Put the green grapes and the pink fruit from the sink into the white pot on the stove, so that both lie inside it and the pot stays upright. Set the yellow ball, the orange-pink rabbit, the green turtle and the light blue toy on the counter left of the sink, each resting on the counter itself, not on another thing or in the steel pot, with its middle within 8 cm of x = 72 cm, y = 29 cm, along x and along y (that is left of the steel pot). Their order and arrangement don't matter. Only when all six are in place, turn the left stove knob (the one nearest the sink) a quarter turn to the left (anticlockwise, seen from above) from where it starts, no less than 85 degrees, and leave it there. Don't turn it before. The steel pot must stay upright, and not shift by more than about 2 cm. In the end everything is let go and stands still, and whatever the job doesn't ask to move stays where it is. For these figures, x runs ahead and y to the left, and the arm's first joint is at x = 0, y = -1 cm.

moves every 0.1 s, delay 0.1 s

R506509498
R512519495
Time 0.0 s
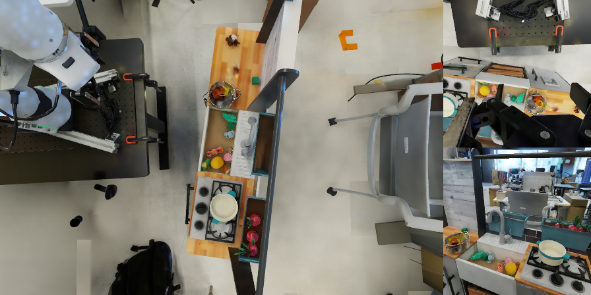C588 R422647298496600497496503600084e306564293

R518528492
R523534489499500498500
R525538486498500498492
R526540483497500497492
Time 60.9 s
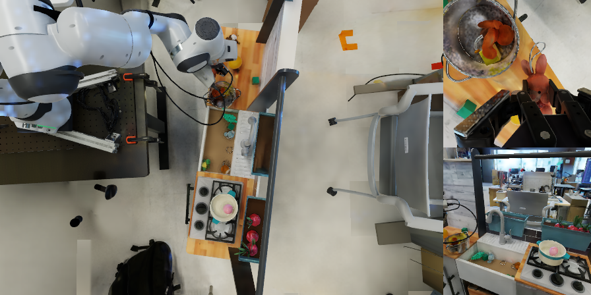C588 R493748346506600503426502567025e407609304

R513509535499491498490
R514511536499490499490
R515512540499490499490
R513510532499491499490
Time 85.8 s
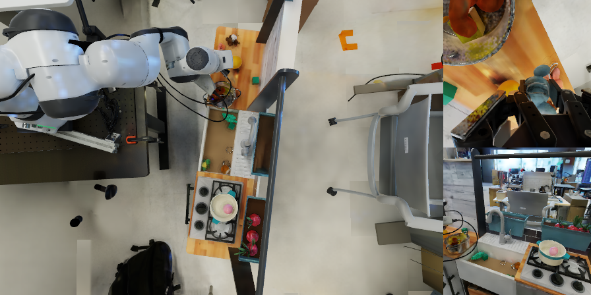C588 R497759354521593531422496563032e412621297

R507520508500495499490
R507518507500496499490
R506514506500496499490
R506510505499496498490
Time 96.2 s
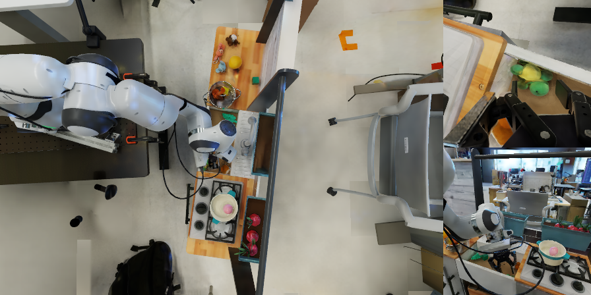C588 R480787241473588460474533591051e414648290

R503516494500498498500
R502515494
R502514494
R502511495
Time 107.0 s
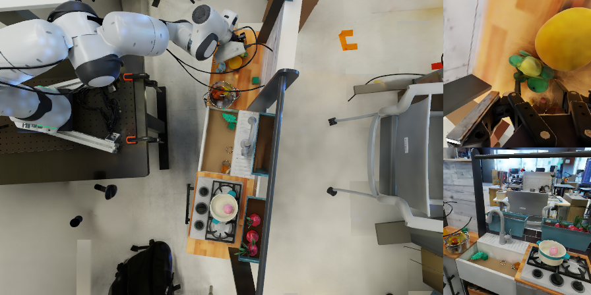C588 R520770378545589508413546480044e408653324

R507498500
R505499499
R503499499
hold
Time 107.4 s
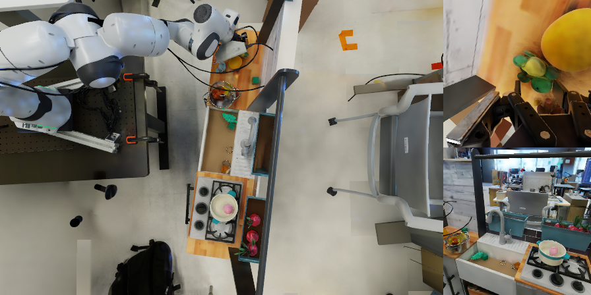C588 R522769378546589507413546481044e408654324

hold
hold
hold
hold
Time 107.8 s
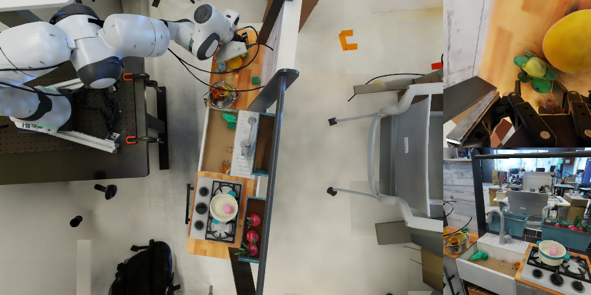C588 R522769378546589507414546480044e408655324

hold
hold
R497491500
R495483499
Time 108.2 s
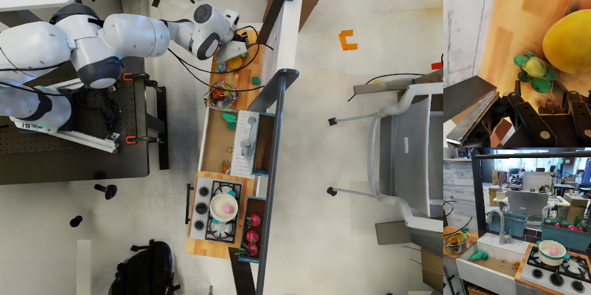C588 R522769378546589507414546480044e408654324

R493474499
R490466498
R485461491502506503500
R481459484504510505500
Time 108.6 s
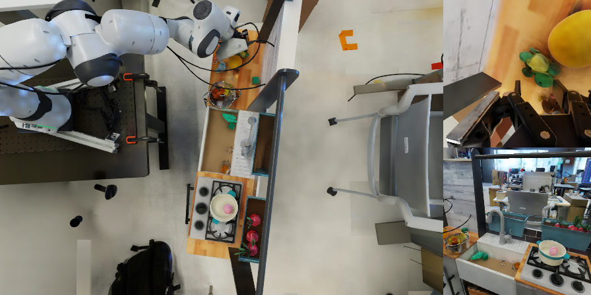C588 R522764379546588507414547480044e408649324

R479466475506516507500
R478473468508520508500
R477481465509523510500
R477485465510524510500
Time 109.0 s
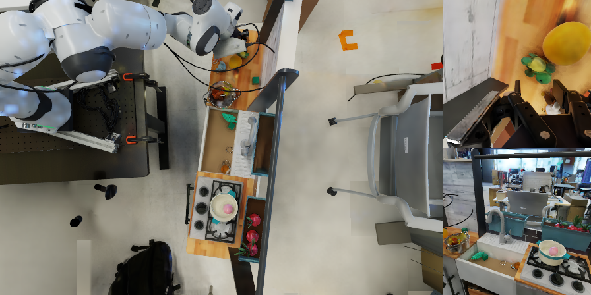C588 R521755373543590505410543493044e409637322

R477487467511525511500
R477487468511525511500
R477487468510525511500
R478486467510525511500
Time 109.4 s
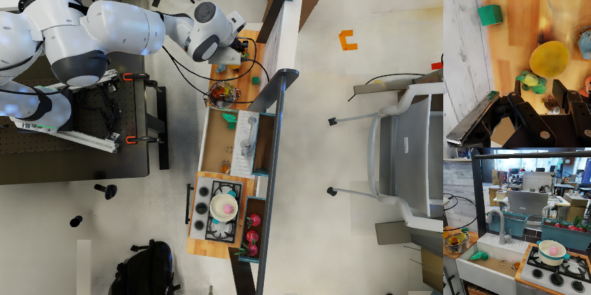C588 R518753364537593506408535518044e410629317

R478487467510525511500
R479487467510525511500
R479488466510525511500
R479488466510525511500
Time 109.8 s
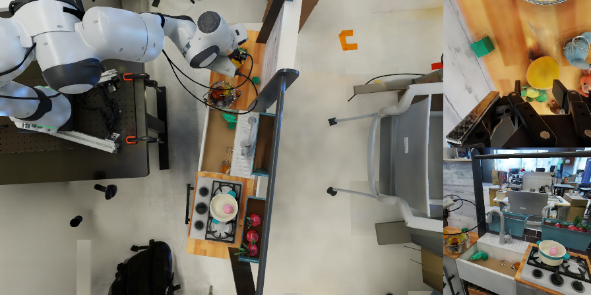C588 R515751355530595507412524541044e410623311

R480488465510526511500
R480489465510526511500
R480489465509526511500
R480490465509525511500
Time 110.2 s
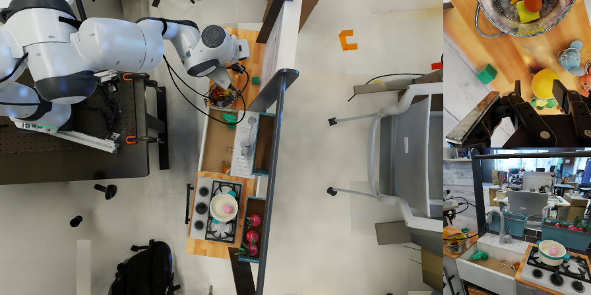C588 R512749346523597510422512562044e411619305

R481490465509525510500
R481490465510526510500
R481491465510526510500
R481491464510526511500
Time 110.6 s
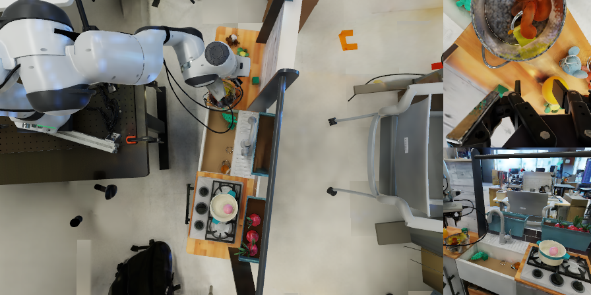C588 R510748336517597515438499578044e410616298

R482492464510526511500
R482491465509526510500
R483492465509525510500
R483494465509525510500
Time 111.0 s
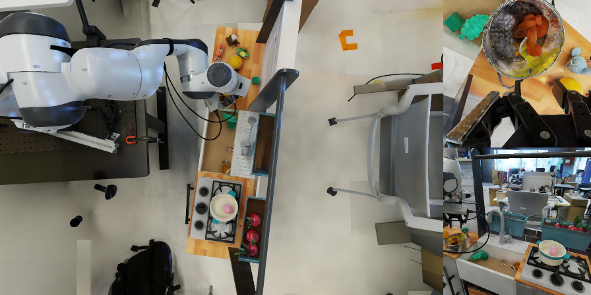C588 R507747325512597520458487590044e409614290

R483496465510526511500
R484498464510526511500
R484500464510526510500
R485503464509526510500
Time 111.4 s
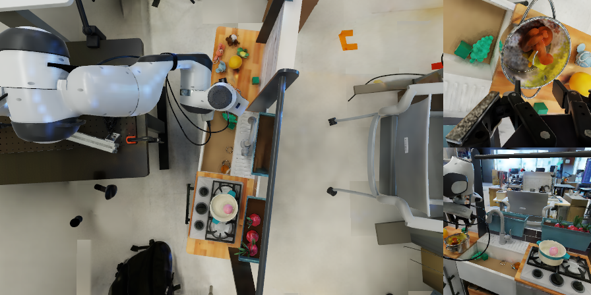C588 R505747315509596527480475595044e408613283

R486507464509526510500
R487511465510526510500
R489517465510526510500
R490523464510526510500
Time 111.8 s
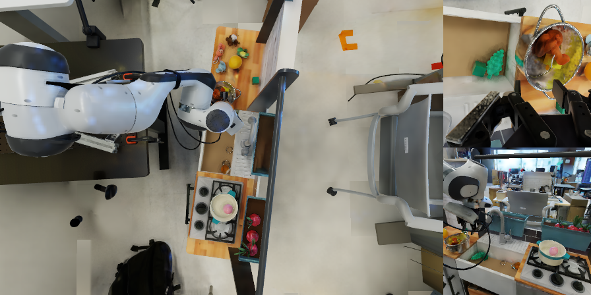C588 R502749304507594533504467594044e407614276

R492529464510525510500
R496533465510525509500
R500528474508520507500
R503530480507518506500
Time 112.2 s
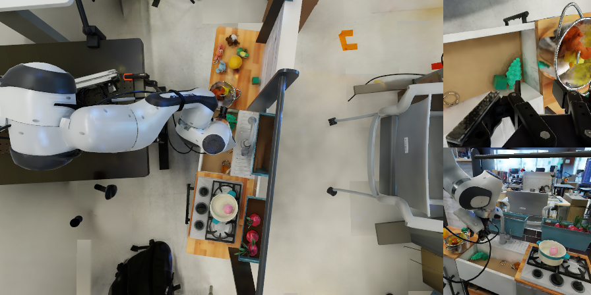C588 R499757293507592539527461588044e407619269

R505530486507516505500
R506530490506514505500
R506528490505513504500
R506521492504511504500
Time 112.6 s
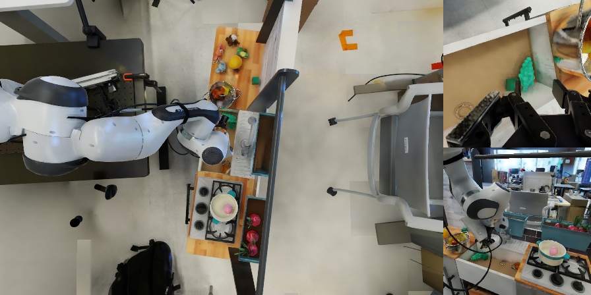C588 R499765288508590543539458582044e407626266

R506518496503509503500
R506514499502507502500
R506513501502506502500
R506512502502505502500
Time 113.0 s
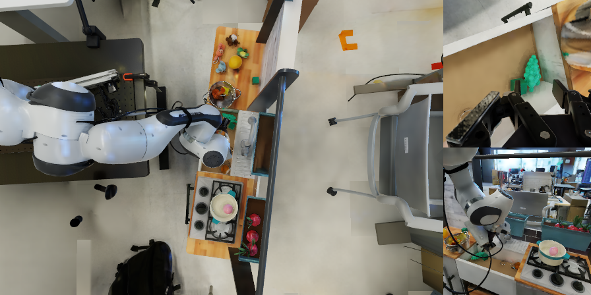C588 R500770287508589544543457579044e408632265

R505512502501505502500
R505513502501505502500
R505513503501505502500
R504510501500504502500
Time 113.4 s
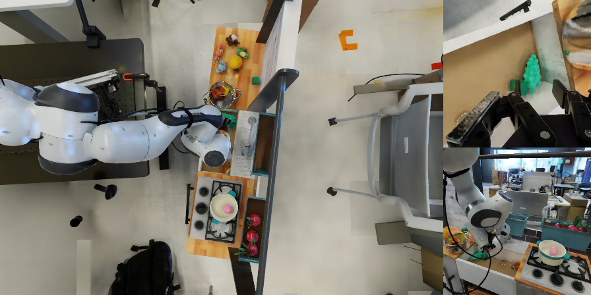C588 R501772288508589545544456578044e408635265

R503508500500504502500
R502505499500504502500
R500504498500504502500
R500504497500504502500
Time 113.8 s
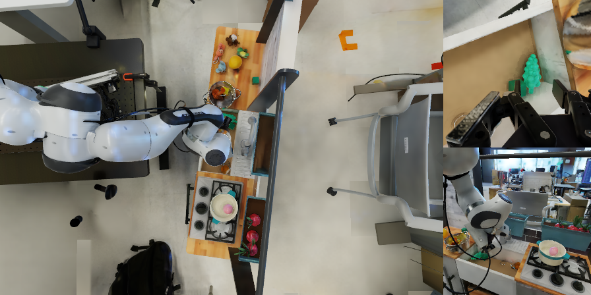C588 R502773289509589545544456578044e409637266

R499504497500504502500
R499504497500503502500
R499503497
R500502498
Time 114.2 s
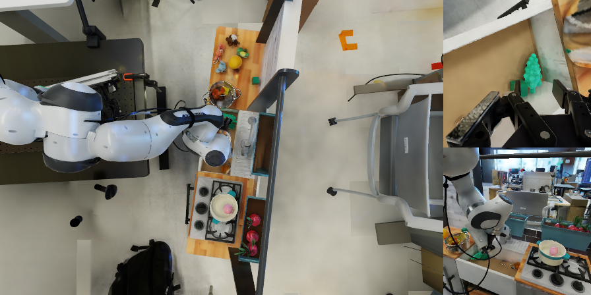C588 R502774289509589546547456577044e409637266

hold
hold
hold
hold
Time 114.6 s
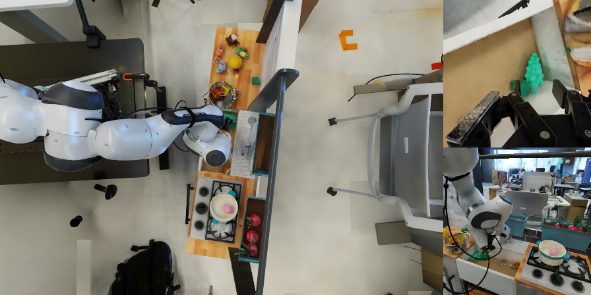C588 R502774288508589545548457577044e409638267

hold
R505509507500500499500
R510519514
R514529519499500498500
R516536521
R513529515
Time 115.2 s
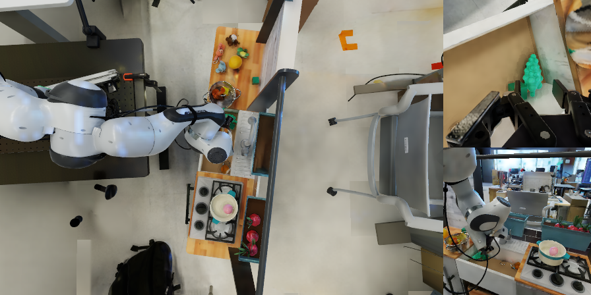C588 R503778292508589545547456577044e410642269

R513528511
R513524507
R513521504
R511520504
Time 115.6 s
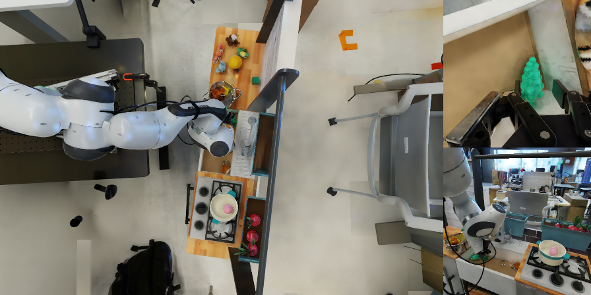C588 R506786297509589545547456577044e411651274

R509518503
R508515502
R507513501
R505509499
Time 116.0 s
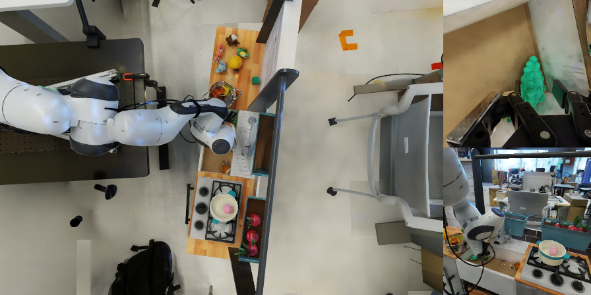C588 R508791299510589545547456576044e410658277

R505509499
R504509499
R504510500
R503510499
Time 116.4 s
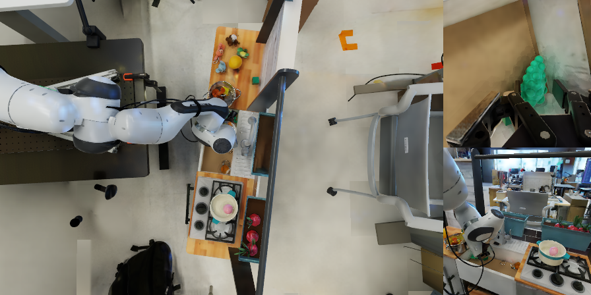C588 R509793301510588546547455576044e410662279

R502508498
R501506497
R500504496
R500502496
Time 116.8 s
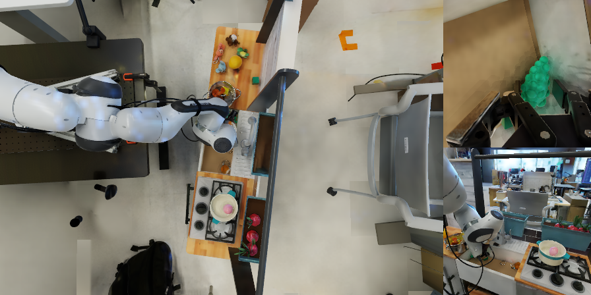C588 R510794301510588545547455576044e409665280

R500502496e500502504
R499502497e500502504
R499501498
hold
